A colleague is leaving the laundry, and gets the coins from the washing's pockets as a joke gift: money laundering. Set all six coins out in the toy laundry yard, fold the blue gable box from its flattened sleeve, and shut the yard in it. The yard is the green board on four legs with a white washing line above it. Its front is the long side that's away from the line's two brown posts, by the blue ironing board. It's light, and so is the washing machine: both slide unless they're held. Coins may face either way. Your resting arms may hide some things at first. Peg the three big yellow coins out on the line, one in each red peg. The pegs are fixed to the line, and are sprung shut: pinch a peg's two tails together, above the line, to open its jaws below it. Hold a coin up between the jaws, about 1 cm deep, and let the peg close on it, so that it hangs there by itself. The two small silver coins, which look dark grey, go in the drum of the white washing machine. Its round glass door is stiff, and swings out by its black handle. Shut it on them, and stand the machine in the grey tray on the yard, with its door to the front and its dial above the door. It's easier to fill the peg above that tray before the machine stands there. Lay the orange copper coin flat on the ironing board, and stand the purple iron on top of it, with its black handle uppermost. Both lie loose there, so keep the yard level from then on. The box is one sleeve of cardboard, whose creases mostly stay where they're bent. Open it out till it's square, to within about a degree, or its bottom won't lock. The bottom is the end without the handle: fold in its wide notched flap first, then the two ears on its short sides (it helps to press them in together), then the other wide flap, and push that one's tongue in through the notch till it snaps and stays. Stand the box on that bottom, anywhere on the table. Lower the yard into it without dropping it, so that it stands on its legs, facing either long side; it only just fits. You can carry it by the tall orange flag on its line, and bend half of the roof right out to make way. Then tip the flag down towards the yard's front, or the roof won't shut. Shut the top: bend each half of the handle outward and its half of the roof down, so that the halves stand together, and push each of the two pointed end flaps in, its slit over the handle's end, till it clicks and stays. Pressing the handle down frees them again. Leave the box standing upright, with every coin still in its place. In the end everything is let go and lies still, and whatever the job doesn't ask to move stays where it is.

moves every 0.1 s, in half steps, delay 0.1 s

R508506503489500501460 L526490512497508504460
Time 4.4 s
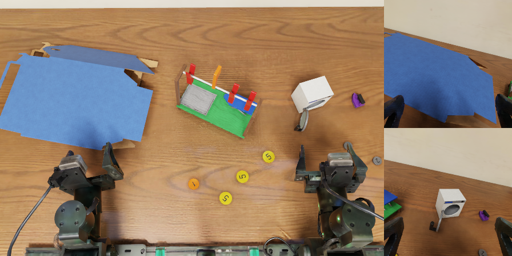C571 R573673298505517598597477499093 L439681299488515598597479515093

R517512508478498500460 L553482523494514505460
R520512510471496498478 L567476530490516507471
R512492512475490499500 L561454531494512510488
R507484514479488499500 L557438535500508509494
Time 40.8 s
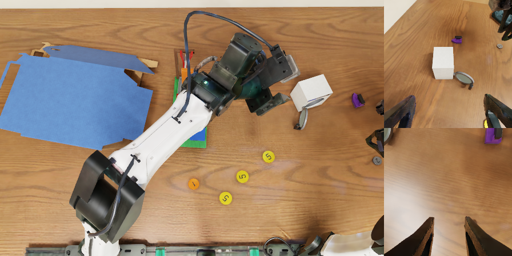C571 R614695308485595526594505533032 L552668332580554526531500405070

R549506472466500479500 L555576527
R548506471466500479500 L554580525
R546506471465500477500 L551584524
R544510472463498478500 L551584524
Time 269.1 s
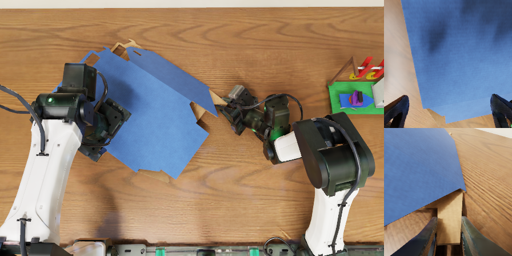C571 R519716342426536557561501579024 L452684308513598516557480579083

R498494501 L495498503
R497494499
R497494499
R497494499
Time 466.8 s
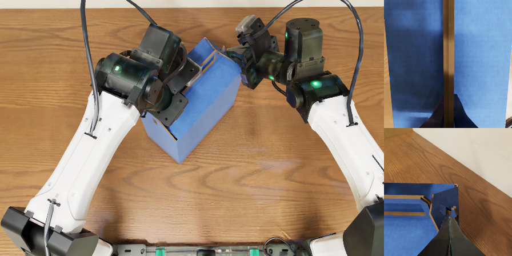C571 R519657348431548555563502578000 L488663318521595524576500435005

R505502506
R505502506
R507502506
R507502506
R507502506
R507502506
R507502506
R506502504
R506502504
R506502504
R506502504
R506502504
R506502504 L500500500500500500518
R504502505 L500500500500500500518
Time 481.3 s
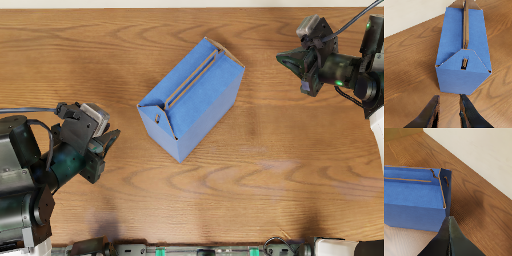C571 R542643337427548549557501582000 L462644298549555567582497442022

L504490489506504499500
L505490491506504499500
L503490492506504499500
L505490491506504499500
L505490491506504499500
R500500500500500500540 L504490489506504499540
R500500500500500500540 L505490491506504499540
R500500500500500500540 L505490491506504499527
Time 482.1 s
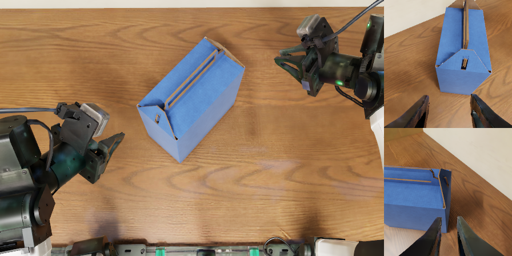C571 R542643337427548549557501582027 L462644298549555567582497442052

R500500500500500500531 L505490491506504499509
R500500500500500500521 L503490492506504499505
R500500500500500500507 L503490492506504499500
L503492492
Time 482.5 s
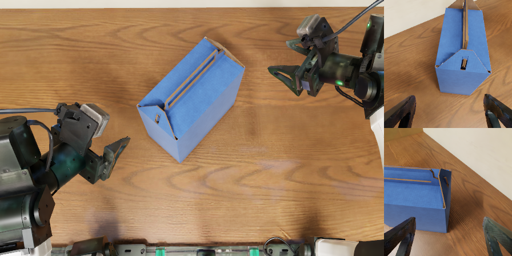C571 R542643337427548549557501582069 L462643298550555567581498442070

L503494492
L502494495
L502496495
L502496495
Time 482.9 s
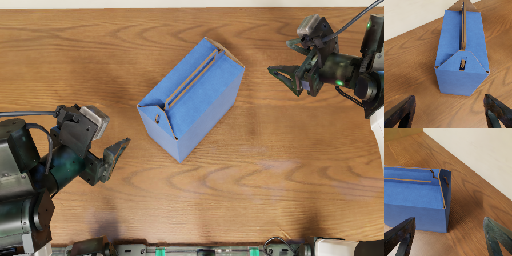C571 R542643337427548549557501582069 L462642297550554568581499442070

L502496495
L502496495
L502496495
L502496495
L502496495
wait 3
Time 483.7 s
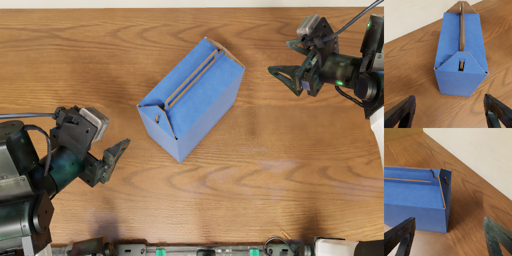C571 R542643337427548549557501582069 L462642297551552568581500441070

hold
hold
hold
hold
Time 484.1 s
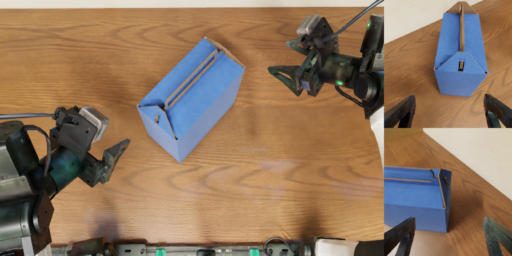C571 R542643337427548549557501582069 L462642297551552569580500441070

hold
hold
hold
hold
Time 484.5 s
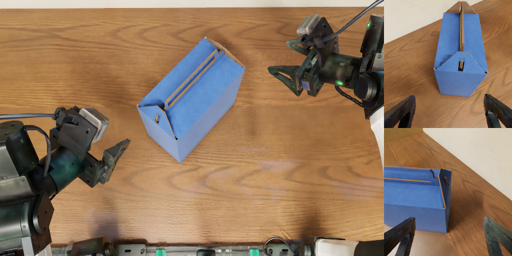C571 R542643337427548549557501582069 L462642297551552569580500441070

hold
hold
hold
hold
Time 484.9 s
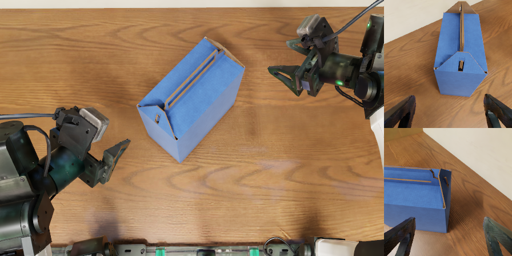C571 R542643337427548549557501582069 L462642297551552568581500441070

done
